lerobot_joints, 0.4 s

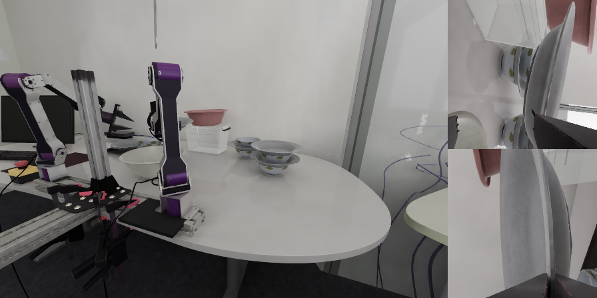R joints 46 93 42 43 18 92, 360 2 214, 87 46 -16, -14 -8 -99, 3. L joints 17 80 47 -13 61 -49, 347 238 216, 60 -72 -35, 22 -27 94, 39. Camera -372 -583 348, 90 36 -27, 37 -93 0
{"right_j1.pos": 45.6, "right_j2.pos": 93.0, "right_j3.pos": 41.7, "right_j4.pos": 43.0, "right_j5.pos": 18.3, "right_j6.pos": 92.0, "right_grip.pos": 4, "left_j1.pos": 17.2, "left_j2.pos": 79.6, "left_j3.pos": 47.1, "left_j4.pos": -13.2, "left_j5.pos": 60.6, "left_j6.pos": -48.5, "left_grip.pos": 44}

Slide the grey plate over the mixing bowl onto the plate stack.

{"right_j1.pos": 46.9, "right_j2.pos": 99.6, "right_j3.pos": 46.7, "right_j4.pos": 40.1, "right_j5.pos": 16.4, "right_j6.pos": 93.2, "right_grip.pos": 0, "left_j1.pos": 17.2, "left_j2.pos": 79.6, "left_j3.pos": 47.1, "left_j4.pos": -13.2, "left_j5.pos": 60.6, "left_j6.pos": -48.5, "left_grip.pos": 45}
